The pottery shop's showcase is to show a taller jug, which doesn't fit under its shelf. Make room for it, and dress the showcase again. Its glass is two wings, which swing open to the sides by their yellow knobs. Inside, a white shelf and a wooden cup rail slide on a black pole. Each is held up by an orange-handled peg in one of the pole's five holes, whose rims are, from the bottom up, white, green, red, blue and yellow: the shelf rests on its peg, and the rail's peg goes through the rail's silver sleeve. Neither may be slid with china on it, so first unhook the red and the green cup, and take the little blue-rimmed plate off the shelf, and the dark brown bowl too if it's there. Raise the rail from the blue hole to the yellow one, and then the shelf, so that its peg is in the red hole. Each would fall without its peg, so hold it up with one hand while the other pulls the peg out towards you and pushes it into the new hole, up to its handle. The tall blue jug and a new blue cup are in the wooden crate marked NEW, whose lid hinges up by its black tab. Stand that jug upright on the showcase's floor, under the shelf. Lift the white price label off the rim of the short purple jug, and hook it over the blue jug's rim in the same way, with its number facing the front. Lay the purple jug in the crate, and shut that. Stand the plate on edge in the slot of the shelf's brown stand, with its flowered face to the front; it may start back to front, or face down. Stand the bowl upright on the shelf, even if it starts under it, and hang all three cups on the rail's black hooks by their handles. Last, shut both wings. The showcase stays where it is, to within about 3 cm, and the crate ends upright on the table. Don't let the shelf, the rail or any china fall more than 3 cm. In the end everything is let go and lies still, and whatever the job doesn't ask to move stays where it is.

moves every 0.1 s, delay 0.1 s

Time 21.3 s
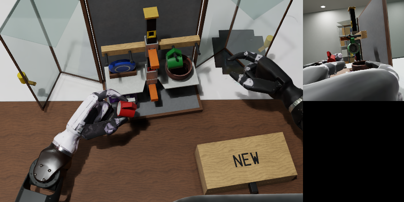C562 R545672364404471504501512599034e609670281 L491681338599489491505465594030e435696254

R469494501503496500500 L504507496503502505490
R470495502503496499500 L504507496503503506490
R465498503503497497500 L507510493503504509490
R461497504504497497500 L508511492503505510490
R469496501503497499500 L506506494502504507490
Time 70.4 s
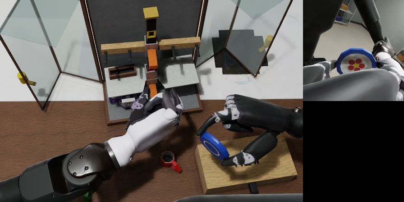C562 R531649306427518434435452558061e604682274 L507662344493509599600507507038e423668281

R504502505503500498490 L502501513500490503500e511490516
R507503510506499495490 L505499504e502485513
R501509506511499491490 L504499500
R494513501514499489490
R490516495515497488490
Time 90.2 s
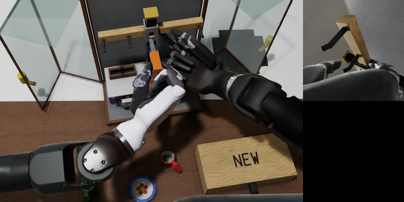C562 R513644367445435552458576550045e598656296 L507648349481491598597509520015e426654292

L500500506
L500499507e500494503
L500499506e500494503
L501499506
L500500507
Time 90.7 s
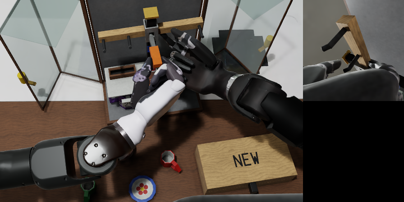C562 R513644367445435552458576550045e598656296 L507647351481490598598509520015e426653293

L499500506
L499500506
L499500508
L499499507
L499499507
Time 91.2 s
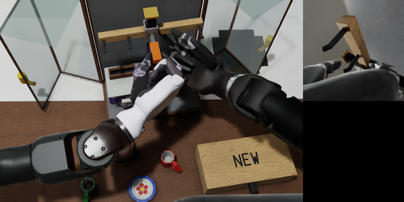C562 R513644367445435552458576550045e598656296 L506648354481490598598510520015e426652293

L499499507
L499500507
L499500507
L499500508
L499500507
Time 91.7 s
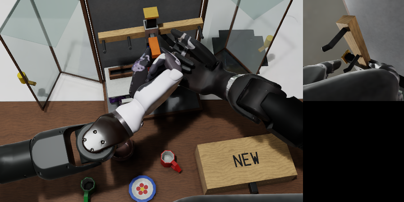C562 R513644367445435553458576550045e598656296 L506648357482490598598510519015e426651294

L499500504
hold
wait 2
L500500501500500500521
L500500501500500500521
L500500501500500500511
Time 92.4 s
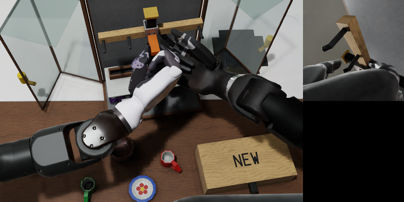C562 R513644367445435553458576550045e598657296 L505648359481490598598510520024e426651294

hold
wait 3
R500505500
R500509500
R500508500 L502497492
R500505500 L503494487
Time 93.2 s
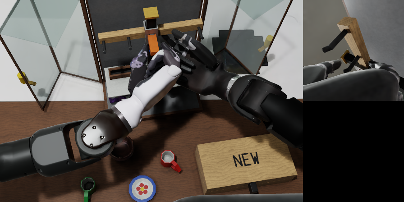C562 R514646367445435552459576551045e598657296 L505648358481490598597510520025e426651294

R500502499 L504493485
L502495491
R499502499 L502496493
R499502499 L501496493
L502495492
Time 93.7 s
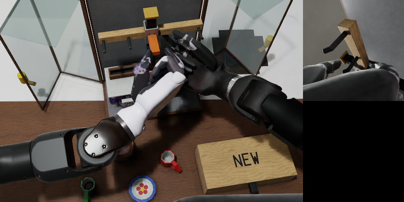C562 R514646367445435553459576551045e598657296 L507646353482490598598509519025e426651294

L501495492
L501496493
L501496493
L501497495
L501498497
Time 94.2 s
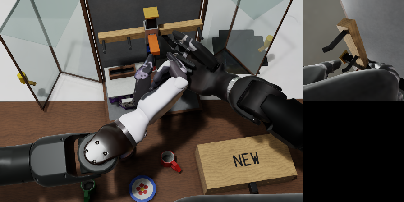C562 R514646367445435553459576550045e598657296 L508644350482490598598509519025e426650294

hold
hold
hold
R504501488
R507502475
R513508468
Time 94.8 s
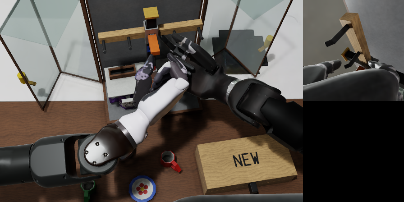C562 R513646362445434551457575550045e600659294 L508644350482490598598510519025e426650294

R520513470
R517513479
R518516482499501499509 Le499494502
R522519481500501499509 Le499493502
R526522478
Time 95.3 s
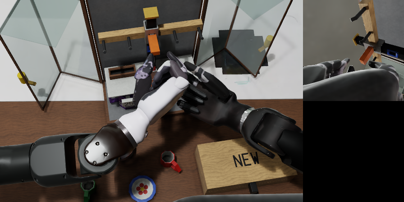C562 R522652350445434551458575551046e610664286 L508643350482490598598509519025e426650295

R518516486
R517516486499500499513
R520517482500500500513
R524522478499501499507e519512470
R517518486e512510478
